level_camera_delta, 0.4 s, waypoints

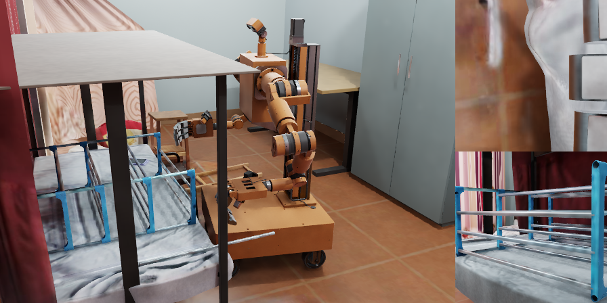R -180 748 2459, 23 -12 -97, 56 -80 23, 114, tips -130 -31 147, -226 -161 109, -204 -194 105, -175 -219 94. L 26 867 1655, 4 97 24, -47 23 -85, 35, tips -135 61 127, -130 103 125, -106 129 125, -84 154 110. Base. Camera 964, 0 34 94, 100 0 0

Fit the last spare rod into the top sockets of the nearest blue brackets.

R500500500500500500499t499499499i501500500m500500500r501500500 L462516409482448508499t500500500i500500500m500500500 B500500500
